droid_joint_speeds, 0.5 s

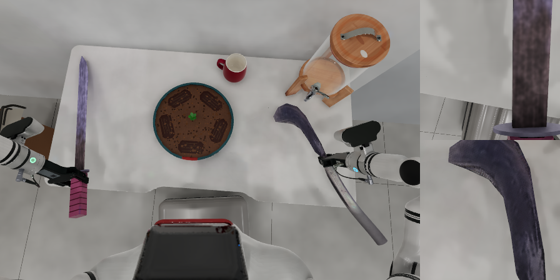R joints -1 86 -79 -98 55 92 -19, 269 -402 114, 19 6 -98, 30 -95 0, 24. L joints -18 -66 105 64 -90 -101 -7, 179 387 143, -30 -32 -90, 29 -93 23, 41. Camera 174 -15 859, 20 0 -98, 2 -100 1

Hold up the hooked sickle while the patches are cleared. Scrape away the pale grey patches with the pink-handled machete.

[0.08, 0.09, -0.09, 0.23, -0.11, -0.17, -0.09, 1.00, 0.13, -0.02, 0.16, 0.17, 0.31, 0.30, 0.10, 1.00]
